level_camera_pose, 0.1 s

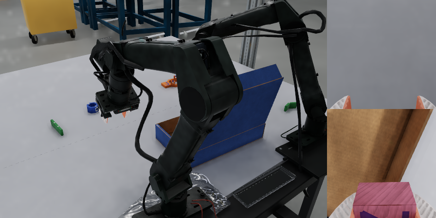R 134 522 928, 1 100 0, -77 1 64, 40. L -140 452 720, -22 91 36, 86 0 52, 53. Camera 625, 0 51 86, 100 0 0
R534630482501600500423501564040 L465613430478591536586500552053

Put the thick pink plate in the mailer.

R541627476497600501432498574029 L465613430478591536586500552054
